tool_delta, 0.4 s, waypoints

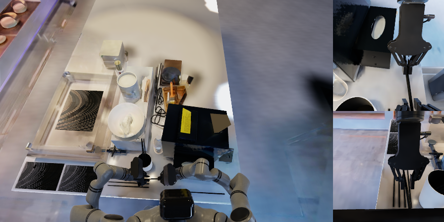R -44 1081 158, -62 79 -3, -4 1 100, 5. L -119 1080 158, 50 87 2, 4 0 -100, 17. Camera 1245, 0 87 49, 100 0 0

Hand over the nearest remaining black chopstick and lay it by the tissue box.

R468498473500500500495 L485501471500501500525
